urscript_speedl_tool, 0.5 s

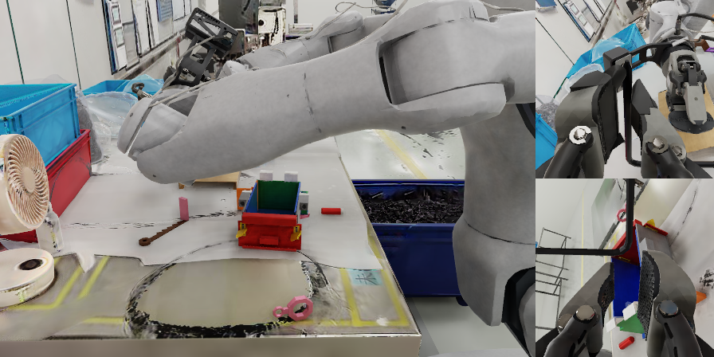R -93 256 863, -3 17 -99, -50 85 16, 16. L -112 132 779, 3 -16 99, 87 50 5, 3. Camera 400, 0 38 93, 100 0 0

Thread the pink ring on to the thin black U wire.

speedl(in_tool([0.001, 0.001, 0.049, 0.00, -0.01, 0.00]), a=5) # right
rq_move(220) # right
speedl(in_tool([-0.001, 0.001, 0.000, 0.00, -0.01, 0.00]), a=5) # left
rq_move(255) # left
